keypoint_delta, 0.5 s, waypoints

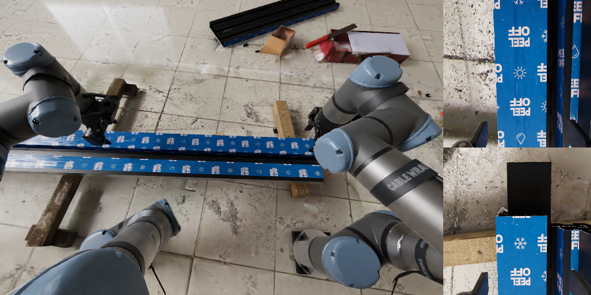R 314 578 285, -1 100 -1, -3 -1 -100, 82. L -389 567 308, -1 100 0, -3 0 -100, 82. Camera 774, 0 91 41, 100 0 0

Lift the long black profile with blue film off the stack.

R502501506498499505496499497 L502499505499501495501500504
